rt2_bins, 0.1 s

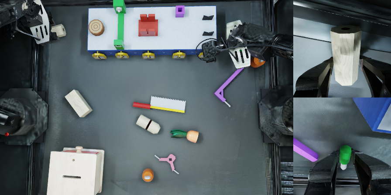R 228 -305 15, 4 -18 -98, 99 17 0, 18. L 312 353 17, -1 0 -100, 97 26 -1, 40. Camera -5 -37 868, 8 6 -99, 0 -100 -6

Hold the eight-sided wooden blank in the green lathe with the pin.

0 129 128 136 128 127 129 234 130 127 134 127 126 128 136
